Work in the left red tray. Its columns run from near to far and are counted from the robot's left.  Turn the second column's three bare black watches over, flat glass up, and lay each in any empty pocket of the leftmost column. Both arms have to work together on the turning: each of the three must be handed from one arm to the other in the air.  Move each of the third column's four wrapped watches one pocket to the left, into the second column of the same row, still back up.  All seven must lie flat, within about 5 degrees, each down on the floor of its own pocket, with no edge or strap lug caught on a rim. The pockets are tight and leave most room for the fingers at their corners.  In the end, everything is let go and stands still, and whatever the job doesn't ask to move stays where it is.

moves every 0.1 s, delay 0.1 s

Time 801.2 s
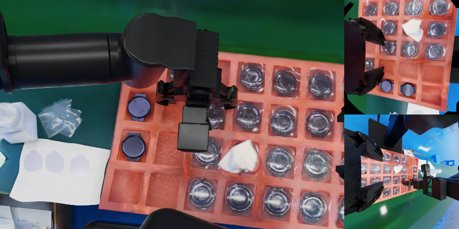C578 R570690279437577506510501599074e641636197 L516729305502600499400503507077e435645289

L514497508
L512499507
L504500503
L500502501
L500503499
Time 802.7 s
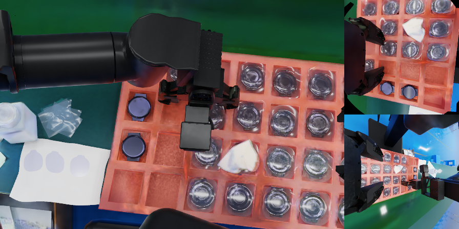C578 R570690279437577506510501599074e641636197 L517731306502600500400502509077e436646289

L498502492
L498501492
L498497492
L498494492
L499491492e498502499
L499491491e498502499
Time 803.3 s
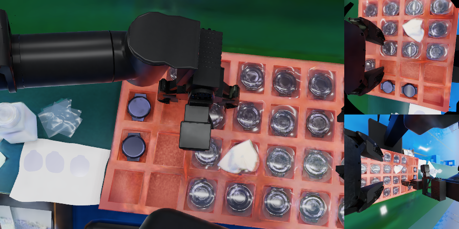C578 R570690279437577506510501599074e641636197 L517728306501600500400501509077e435645289

L500496492
L499499493
L498501493
L499501493
L499501494
L499501494
L499502494
L499502494
L500500493499502499493
L502498493499503496493
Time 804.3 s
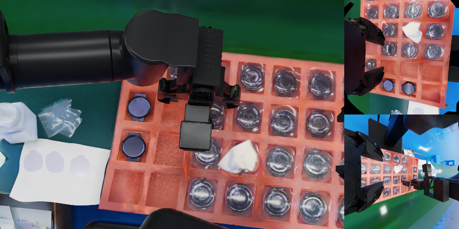C578 R570690279437577506510501599074e641636197 L517726305503600499400503509077e434645289

L503496493498503496486
L504496493498503498486
L504497493498503498486
L504497493498503497486
L504498493498503497486
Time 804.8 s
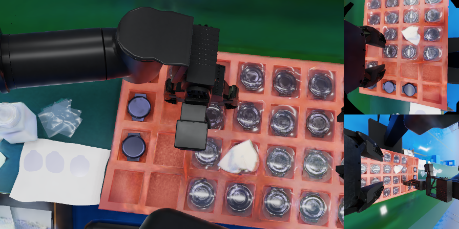C578 R570690279437577506510501599074e641636197 L520724305509600499401509513059e433645288

L503498493498503497486
L503499493498503498486
L503500493498503498486
L504501493498503498486
L504501493498503497486
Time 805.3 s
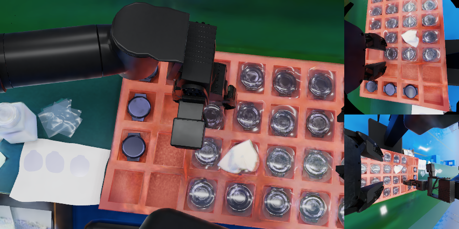C578 R570690279437577506510501599074e641636197 L522722305515599498402515515039e431645288

L503501493498503496486
L503501493498503496486
L502501495498502498486
L500501497499501500486
L500499499499501500487
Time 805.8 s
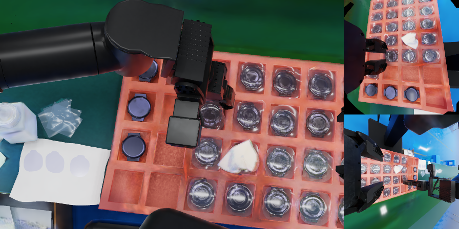C578 R570690279437577506510501599074e641636197 L524721305520598497404520517022e431645288

L501497502499501500487
L501489502501500507493
L500482502502500514493
L487483503498499511493
L473490505494497506490
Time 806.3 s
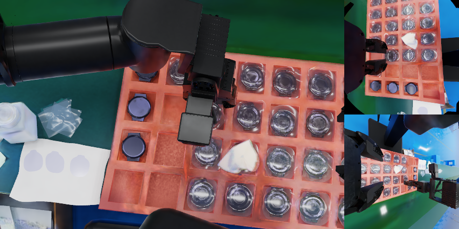C578 R570690279437577506510501599074e641636197 L522716305507600495402508518022e435642289

L474496506495497504490
L478501505496498503490
L477505503495498504490
L477506504495497504490
L483506502496498502490
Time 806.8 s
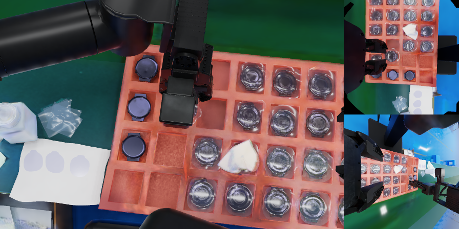C578 R570690279437577506510501599074e641636197 L509717307501599487401502512022e432641288

L491508501
L497510500
L500510499
L500509499
L500507500
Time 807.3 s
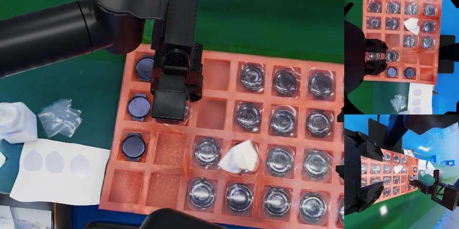C578 R570690279437577506510501599074e641636197 L507721308500599485401502511022e431643288

L500506500
L500507499
L500507499
L500504499
hold
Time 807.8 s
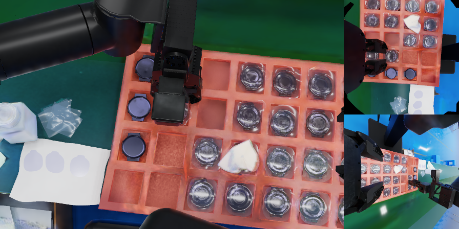C578 R570690279437577506510501599074e641636197 L507724308500599485401502511022e431644288

hold
hold
L501497500500500501540
L501493500500500501540
L500490500500500500540
L500489501500500499530
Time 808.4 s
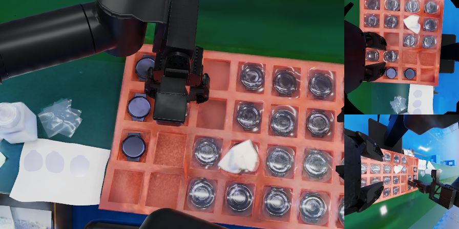C578 R570690279437577506510501599074e641636197 L507722307499599485401501512057e431644288

L505491488503499499519
L511494473506499500510
L508497479504500500500
L506502482503500499500
L507506481504498499500
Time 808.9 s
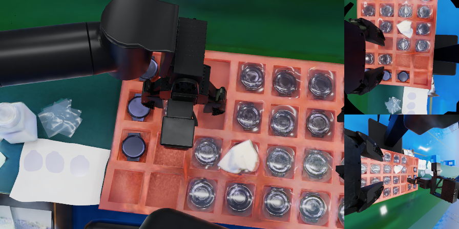C578 R570690279437577506510501599074e641636197 L510721299501600491400501509076e429643287

L508506476503500500500
L503503486
L503503490502500500500
L504504490
L504504488501500500500
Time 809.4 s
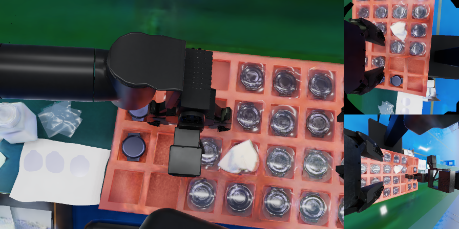C578 R570690279437577506510501599074e641636197 L513723291501600496400501509076e428643287

L503503491502500500500
L503502492
L503502492
L503502493501499500500
L502502493
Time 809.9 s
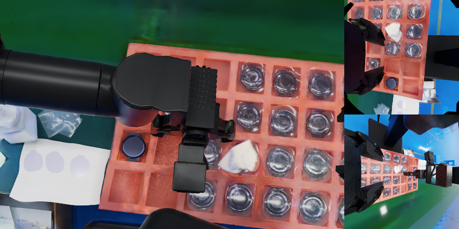C578 R570690279437577506510501599074e641636197 L514724288501600498400501508076e429644287

L502502494
L501501497
hold
hold
hold
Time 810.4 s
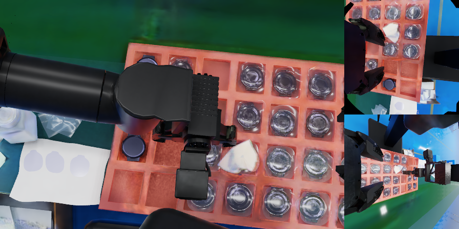C578 R570690279437577506510501599074e641636197 L515725286501600498400501508076e429645287

L495505502
L491511504
L492512503
L497510501
L497505497
L494503494
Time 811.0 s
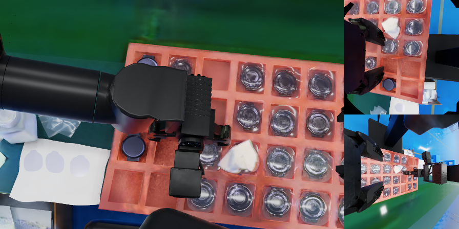C578 R570690279437577506510501599074e641636197 L512729287501600499400501508077e428646287

L493502491
L493502489
L506500497
L518497505
L517498504
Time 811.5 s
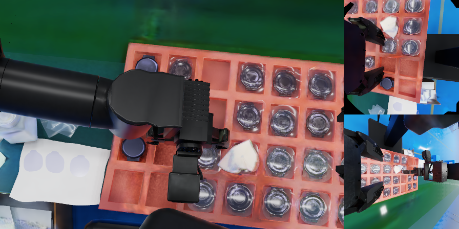C578 R570690279437577506510501599074e641636197 L514729286501600498400501508077e428646287

L506499503
L500501502
L500502500
L499503499
L497505500501500499500
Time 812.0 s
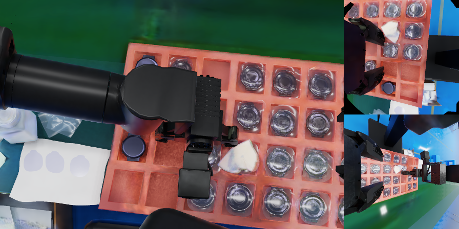C578 R570690279437577506510501599074e641636197 L516729287501600498400501508077e431647288

L496506500
L496505499
L496503500
L496503499
L497502498
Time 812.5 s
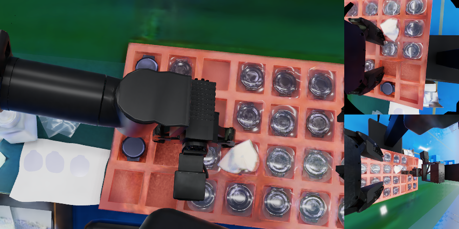C578 R570690279437577506510501599074e641636197 L515730287502600500400502508077e430647287

L498502495499501501500
L497502493499502501500
L497502491498503501500
L497503491498502502500
L497501491498502502500e500506499
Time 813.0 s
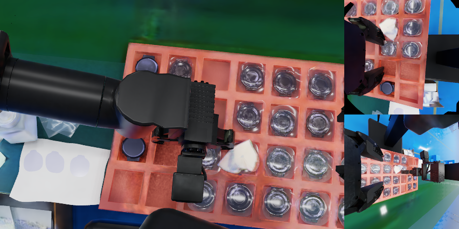C578 R570690279437577506510501599074e641636197 L515730286502600500400502510078e429647287

L497500491e499505499
L498497491
L498494492
L498491491
L497490491
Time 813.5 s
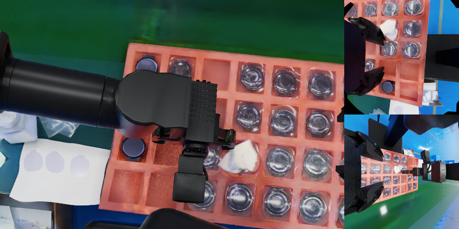C578 R570690279437577506510501599074e641636197 L515728286502600500401502510078e429648287

L497494492
L497499493
L497501493
L497501493
L497501493
L497501493
L497501493
L497501493
L499499493498501499493
L501497493498501496493
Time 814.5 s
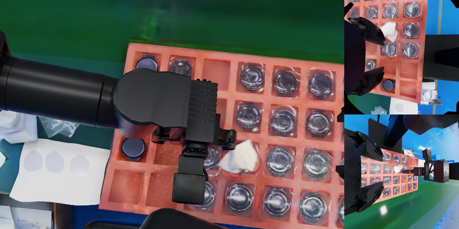C578 R570690279437577506510501599074e641636197 L515726285502600499401502510077e429647287

L502496493498502496486
L502496493498502497486
L503496493498502498486
L502496493498502498486
L502497493498502497486
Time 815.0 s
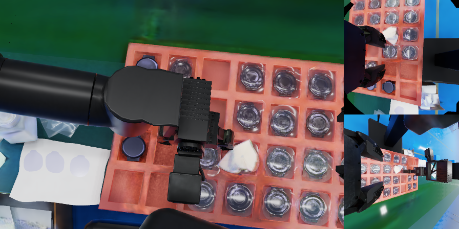C578 R570690279437577506510501599074e641636197 L517724285509600499401510512059e426647286

L502498493498502497486
L502498493498502498486
L503499493498502499486
L503499493498502498486
L503500493498502497486
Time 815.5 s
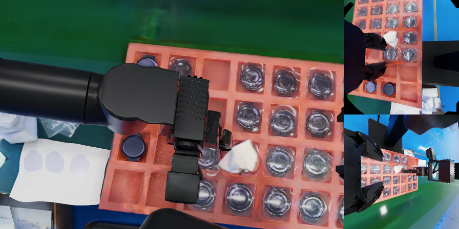C578 R570690279437577506510501599074e641636197 L519722285515599498402515513039e425647286

L502500493498502496486
L502500493498502496486
L501500495499502498486
L500500497499501500486
L500498500499501500486
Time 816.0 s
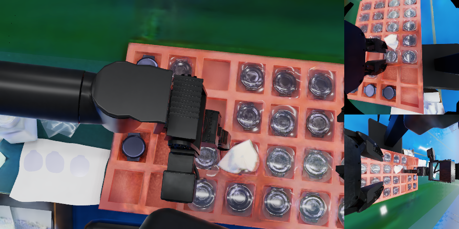C578 R570690279437577506510501599074e641636197 L521721284520598497403520514023e424647285

L501497502499500500493
L500489502501500507487
L499481501502500514493
L487482503498500511493
L473489506494499506493
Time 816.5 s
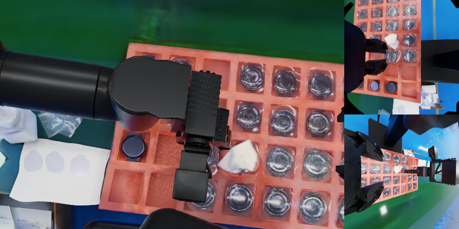C578 R570690279437577506510501599074e641636197 L519716284507600496401507515022e428644287

L475494508495498503490
L478499506496499503490
L477504504495499503490
L478506504495498503490
L482505503496499503490
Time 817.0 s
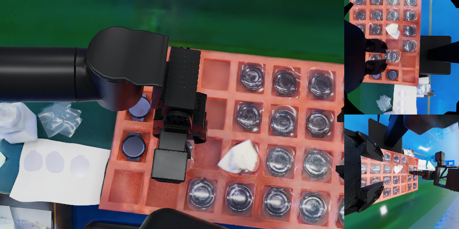C578 R570690279437577506510501599074e641636197 L506717287501599487401503512022e423643285

L490507501
L497509500
L499510500
L500508500
L500506500
